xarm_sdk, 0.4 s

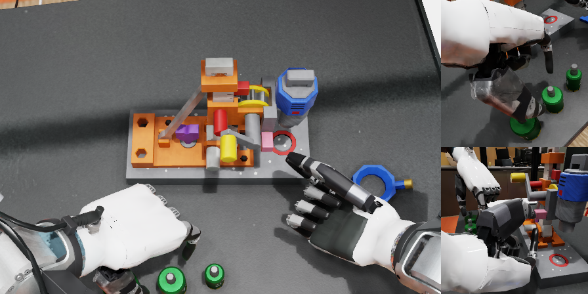R 346 -79 109, 74 66 12, 21 -6 -98, 21, tips 10 87 182, 0 123 182, -11 82 116, -28 85 117, -46 87 119. L 246 77 70, -22 -14 -97, -57 82 1, 51, tips 6 -67 187, -4 -137 182, -16 -83 118, -33 -83 117, -51 -87 118. Camera 94 36 769, 39 -5 -92, -14 -99 0
right.set_servo_cartesian([345.9, -79.4, 108.6, -83.0, -10.4, -49.8])
right.set_gripper_position(184)
right.move_thumb(10.4, 87.2, 181.7)
right.move_index(-0.3, 122.7, 181.7)
right.move_middle(-10.7, 82.4, 116.3)
right.move_ring(-28.1, 84.8, 117.1)
right.move_little(-46.0, 87.2, 119.0)
left.set_servo_cartesian([245.6, 76.7, 70.0, 179.7, -15.2, -145.5])
left.set_gripper_position(442)
left.move_thumb(5.9, -67.0, 186.8)
left.move_index(-3.9, -136.7, 182.1)
left.move_middle(-15.6, -83.2, 117.6)
left.move_ring(-33.0, -83.3, 116.8)
left.move_little(-50.8, -87.1, 118.0)

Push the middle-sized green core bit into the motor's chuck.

right.set_servo_cartesian([345.9, -79.3, 108.7, -83.0, -10.4, -49.8])
right.set_gripper_position(243)
right.move_thumb(10.4, 87.6, 181.5)
right.move_index(-0.3, 122.2, 181.6)
left.set_servo_cartesian([246.6, 75.8, 63.9, 179.8, -15.0, -145.4])
left.set_gripper_position(415)
left.move_thumb(5.9, -66.9, 186.8)
